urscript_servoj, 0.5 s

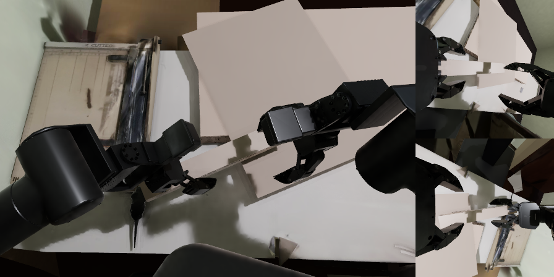R joints -48 -49 58 -126 5 45 76, 369 -75 163, -6 40 -91, 94 34 9, 65. L joints -22 49 -38 -135 42 66 -12, 358 51 114, 29 -58 -76, -90 -44 0, 45. Camera 145 35 838, 35 2 -94, 5 -100 0
servoj([-0.8399, -0.8473, 1.0174, -2.1957, 0.0930, 0.7802, 1.3281]) # right
rq_move(53) # right
servoj([-0.3759, 0.8592, -0.6645, -2.3504, 0.7360, 1.1483, -0.2045]) # left
rq_move(115) # left

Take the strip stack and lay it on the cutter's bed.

servoj([-0.6643, -1.0876, 0.9349, -2.4484, 0.1266, 0.7383, 1.0865]) # right
rq_move(52) # right
servoj([-0.1594, 0.9453, -0.3938, -2.3381, 0.8656, 1.0999, -0.0675]) # left
rq_move(161) # left
